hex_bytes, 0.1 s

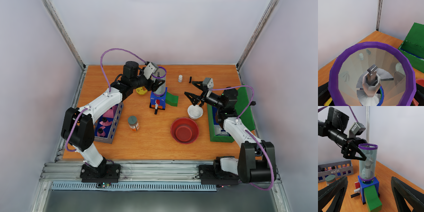R 144 679 496, -84 0 55, 55 -1 84, 68. L -13 698 584, 76 38 53, 58 -3 -81, 74. Camera 966, -1 86 51, 100 1 0

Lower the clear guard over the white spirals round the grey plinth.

80080080080080080040B7DF804809800800800366
